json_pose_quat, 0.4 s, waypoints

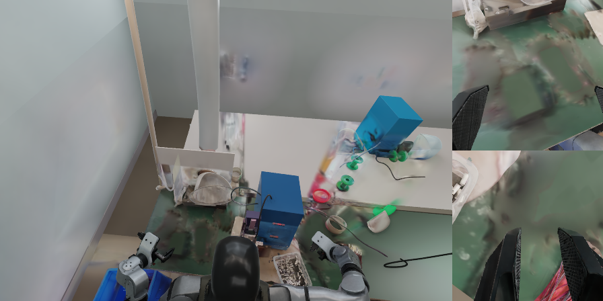R 221 -362 111, 41 9 -91, 72 -64 26, 27. L 163 269 188, 73 -36 -59, -41 -91 5, 82. Camera -101 33 1047, 66 4 -75, 9 -100 3
{"right": {"position": [0.221, -0.362, 0.111], "rotation": [0.048, 0.881, 0.419, 0.212], "gripper": 0.027}, "left": {"position": [0.163, 0.269, 0.188], "rotation": [0.117, 0.873, -0.176, 0.439], "gripper": 0.082}}

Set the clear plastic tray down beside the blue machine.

{"right": {"position": [0.180, -0.353, 0.089], "rotation": [0.007, 0.918, 0.323, 0.229]}}
